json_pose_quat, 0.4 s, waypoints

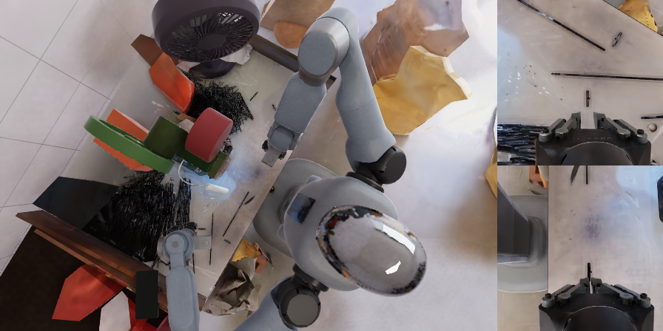R 241 -125 37, 0 14 -99, 100 0 0, 4. L 345 284 40, 0 0 -100, -50 87 0, 21. Camera 272 3 1272, 2 -4 -100, -86 -51 0
{"right": {"position": [0.241, -0.125, 0.037], "rotation": [0.051, -0.704, -0.706, -0.049], "gripper": 0.004}, "left": {"position": [0.345, 0.284, 0.040], "rotation": [0.000, 0.258, -0.966, 0.002], "gripper": 0.021}}

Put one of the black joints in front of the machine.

{"right": {"position": [0.240, -0.125, 0.030], "rotation": [0.051, -0.705, -0.706, -0.048], "gripper": 0.000}, "left": {"position": [0.341, 0.284, 0.032], "rotation": [0.002, 0.260, -0.966, 0.001], "gripper": 0.020}}
